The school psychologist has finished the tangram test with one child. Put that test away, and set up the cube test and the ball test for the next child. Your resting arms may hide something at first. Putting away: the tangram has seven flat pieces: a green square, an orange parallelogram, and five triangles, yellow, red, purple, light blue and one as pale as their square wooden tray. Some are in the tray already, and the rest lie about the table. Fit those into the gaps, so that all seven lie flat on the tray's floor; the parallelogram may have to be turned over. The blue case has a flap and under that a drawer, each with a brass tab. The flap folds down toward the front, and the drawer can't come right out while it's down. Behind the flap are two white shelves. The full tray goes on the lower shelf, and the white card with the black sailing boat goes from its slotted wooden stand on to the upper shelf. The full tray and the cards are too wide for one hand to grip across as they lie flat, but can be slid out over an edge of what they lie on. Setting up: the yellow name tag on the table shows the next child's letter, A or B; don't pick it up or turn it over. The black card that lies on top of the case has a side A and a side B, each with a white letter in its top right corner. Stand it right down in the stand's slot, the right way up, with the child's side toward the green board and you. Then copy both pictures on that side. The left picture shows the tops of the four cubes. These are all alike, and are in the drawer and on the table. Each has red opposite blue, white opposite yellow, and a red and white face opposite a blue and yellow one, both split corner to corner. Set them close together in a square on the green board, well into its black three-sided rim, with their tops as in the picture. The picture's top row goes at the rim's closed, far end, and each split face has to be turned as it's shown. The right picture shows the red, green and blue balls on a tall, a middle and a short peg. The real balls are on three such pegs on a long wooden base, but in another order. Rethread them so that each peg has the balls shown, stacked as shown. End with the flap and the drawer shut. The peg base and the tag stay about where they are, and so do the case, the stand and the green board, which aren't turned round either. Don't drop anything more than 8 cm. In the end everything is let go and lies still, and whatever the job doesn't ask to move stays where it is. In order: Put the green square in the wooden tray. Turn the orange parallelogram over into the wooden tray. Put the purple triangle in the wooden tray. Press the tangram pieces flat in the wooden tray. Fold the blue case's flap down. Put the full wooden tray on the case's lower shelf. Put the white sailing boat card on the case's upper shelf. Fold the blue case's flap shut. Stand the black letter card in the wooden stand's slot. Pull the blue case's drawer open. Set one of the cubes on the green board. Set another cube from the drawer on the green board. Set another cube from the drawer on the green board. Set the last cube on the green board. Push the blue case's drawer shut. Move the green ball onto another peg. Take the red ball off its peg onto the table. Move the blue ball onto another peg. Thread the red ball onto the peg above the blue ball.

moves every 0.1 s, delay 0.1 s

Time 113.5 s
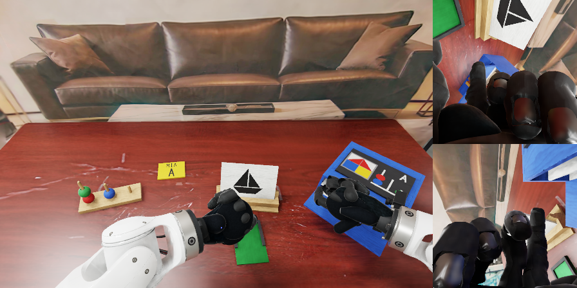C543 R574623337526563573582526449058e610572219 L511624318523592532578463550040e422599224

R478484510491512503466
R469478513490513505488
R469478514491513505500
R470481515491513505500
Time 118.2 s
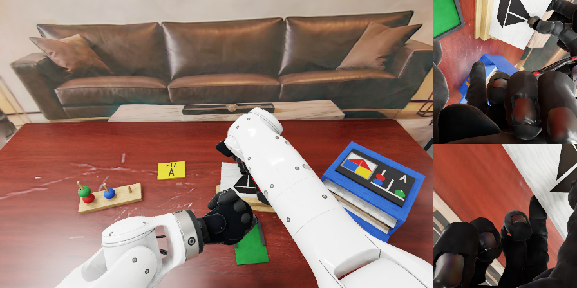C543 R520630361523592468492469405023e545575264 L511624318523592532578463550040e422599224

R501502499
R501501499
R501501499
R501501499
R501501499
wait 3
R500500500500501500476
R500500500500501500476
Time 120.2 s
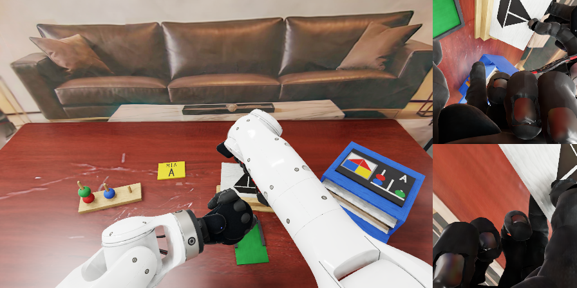C543 R521630361523591467491468406003e545575264 L511624318523592532578463550040e422599224

R490475511501498499500
R480475509501496498500
R471483499500491497500
R468491492500488495500
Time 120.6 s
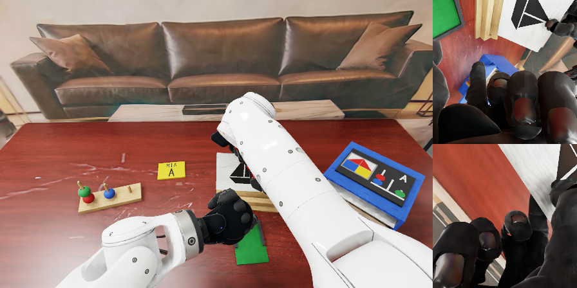C543 R516622364526591468494468405003e542571267 L511624318523592532578463550040e422599224

R480497489499485493500
R493498489498483491500
R505498489498483491500
R506498488498483491500
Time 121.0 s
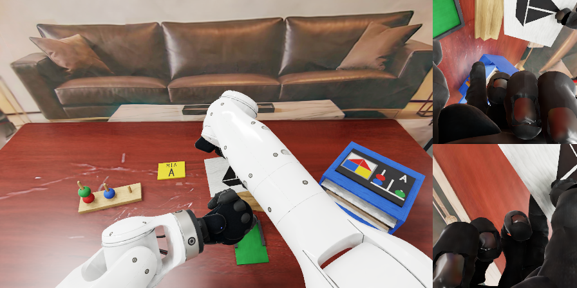C543 R510620360542587473511466407003e541571266 L511624318523592532578463550040e422599224

R507498487498483491500
R508498486498483491500
R509498487498483491500
R509499487498483492500
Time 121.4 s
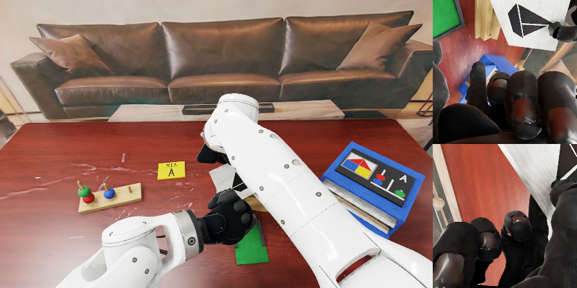C543 R513619354559579483529460413003e547575264 L511624318523592532578463550040e422599224

R509498486498483491500e528501500
R511498486499483491500e532497501
R513496490500485490500 L485499497498496499500
R509497491500487493500 L471499494496493497500
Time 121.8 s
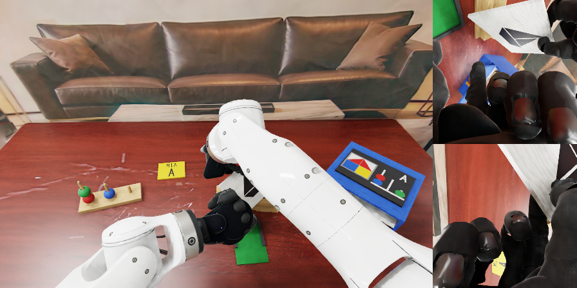C543 R518619348572569497544452424003e558575264 L509623317524592531577463551040e421599222

R506497491499488494500 L462500492495491497500
R505499494499493496500e520489505 L474502494496494498500
R505499494500493496500e522485507 L475501494496494498500
R511496495501490493500 L469500493495492497500
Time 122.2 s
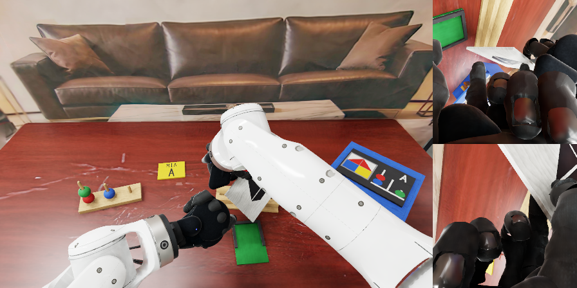C543 R519618345575566505550449430003e564574264 L499623315525593528571463560040e417598215

R509497492499488493500 L462501492495491498500
R505498494500493496500 L475502494497494499500
R505497495500493496500e517484505 L476501494497494498500
R506498492499490495500e521479507 L470500493495492497500
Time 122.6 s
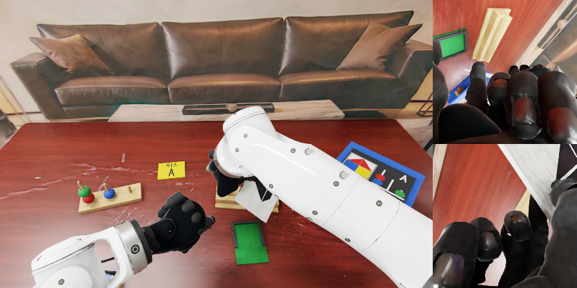C543 R522618343578560514554444437003e570570265 L487622313525593526563464569040e414597208

R511497493500488492500 L462501493494490498500
R506498495500493495500 L475501494496494499500
R507498492499491494500 L490501497e493496495
R510498488498485491500e521468507 L499501498
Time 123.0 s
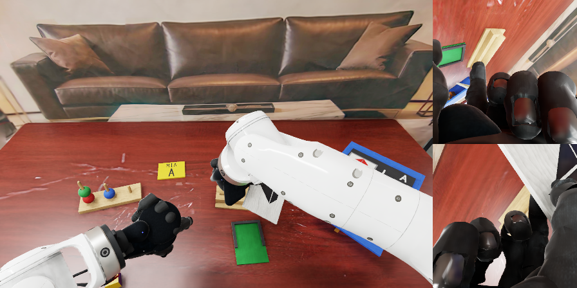C543 R525617340581555523557440444003e577564266 L477622311526594523555467577040e411596201

R515497487499483489500
R515497486499483488500
R514498485498484488500e515464505
R514497486498484488500
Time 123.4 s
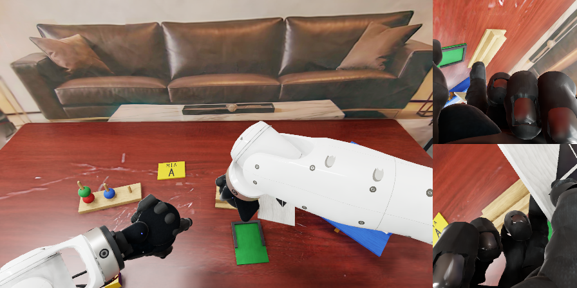C543 R530617334580543542559429461003e585551269 L477622310526594522555467577040e410595201

R516497487498483488500
R515499485498483489500
R517499485497484489500
R517500484496485489500e505466501
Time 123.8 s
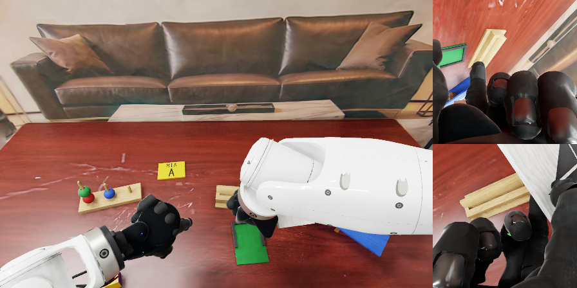C543 R535616329574533558555420475003e588540269 L477622310526594522555467577040e410595201

R518500484496485488500e502464501
R519500484497484487500
R519501484496484488500
R519501483495485489500e496466500
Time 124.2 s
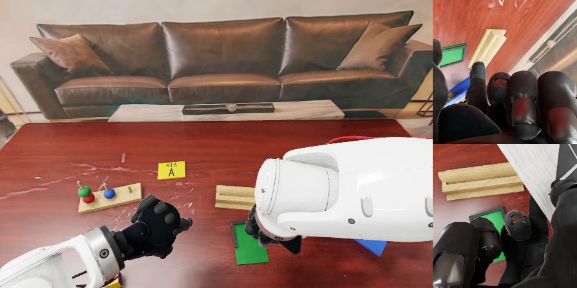C543 R543616323563524574543410493003e589526269 L477622310526594522555467577040e410595201

R520501485496485489500e491463501
R521500486496484487500
R528503485494488489500
R531506485493492491500
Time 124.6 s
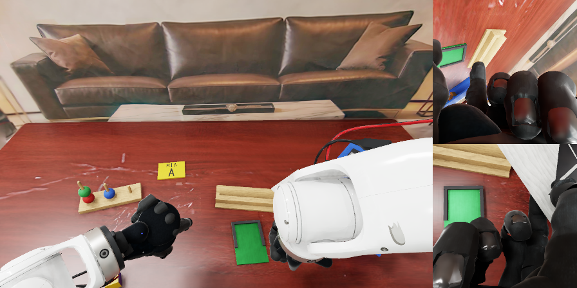C543 R550617318551521584531405505003e587516269 L477622310526594522555467577040e410595201

R525504490495496494500e493480498
R521504493496498496500e492483499
R520502496497498497500
R519504495496500497500
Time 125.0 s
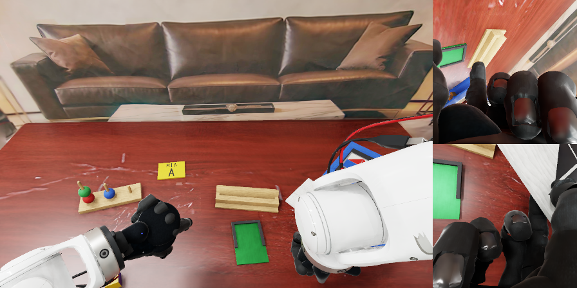C543 R559619315547523585523404513003e585510268 L477622310526594522555467577040e410595201

R515503496497500498500
R513503498
R511502498498500499500e496493500
R509502497e493493501
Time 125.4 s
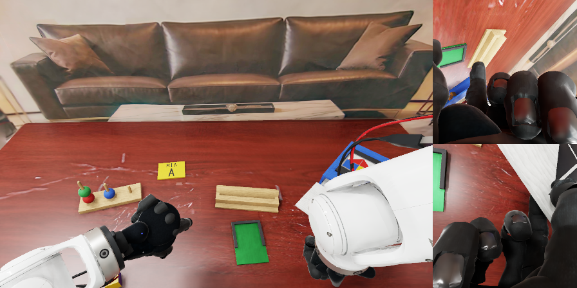C543 R564620313546525585521404517003e586508267 L477622310526594522555467577040e410595201

R509500499499500498500
R509501499
R508502498498500499500
R507501498
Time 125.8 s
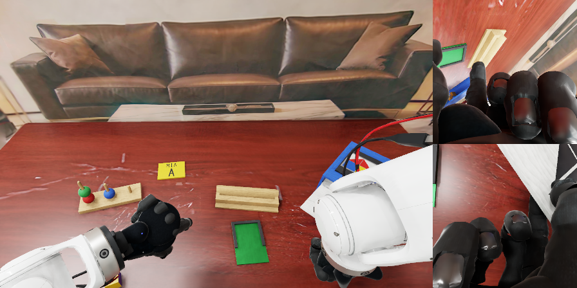C543 R567621313547526585520404518003e584506267 L477622310526594522555467577040e410595201

R504500499
R502500500
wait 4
R507502506502501498500
R512504513505501497500
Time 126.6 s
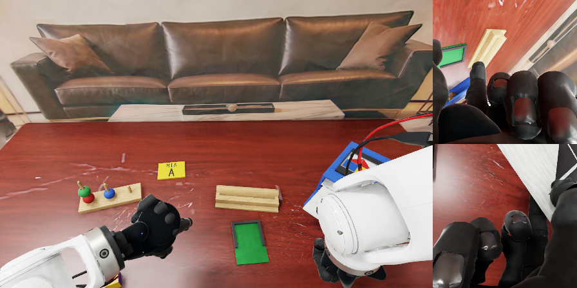C543 R569621313547526584519404519003e584506267 L477622310526594522555467577040e410595201

R519506519504500498500
R523506521
R524504521
R520504517
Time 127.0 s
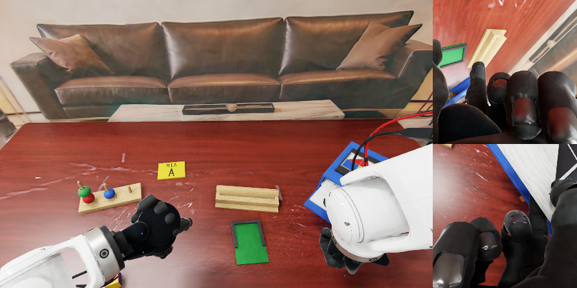C543 R576623321547522585518403515003e585508268 L477622310526594522555467577040e410595201

R516504513
R509502507
R508502506
R507503507
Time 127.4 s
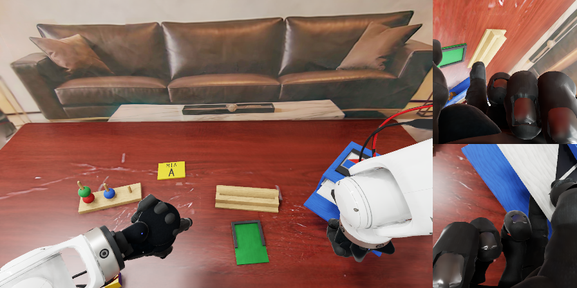C543 R581624326548521585517403515003e585509268 L477622310526594522555467577040e410595201

R508502507
R506502505
R505502504
R505502504
